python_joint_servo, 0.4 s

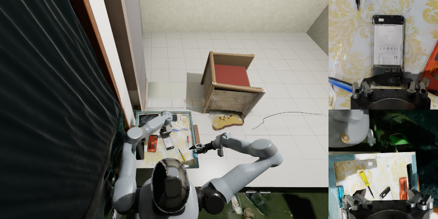R joints -116 -35 37 96 -45 37 37, 368 -218 151, 1 77 -64, 9 64 76, 91. L joints -20 -89 79 -44 6 -26 64, 580 -15 21, 0 0 -100, -30 95 0, 68. Camera -81 30 1390, 57 -2 -82, -2 -100 1
right.servo_j([-2.023, -0.613, 0.638, 1.672, -0.780, 0.638, 0.642])
right.gripper.move(0.091)
left.servo_j([-0.350, -1.545, 1.386, -0.776, 0.108, -0.453, 1.117])
left.gripper.move(0.068)

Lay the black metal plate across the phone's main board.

right.gripper.move(0.092)
left.servo_j([-0.325, -1.540, 1.335, -0.773, 0.156, -0.457, 1.136])
left.gripper.move(0.028)
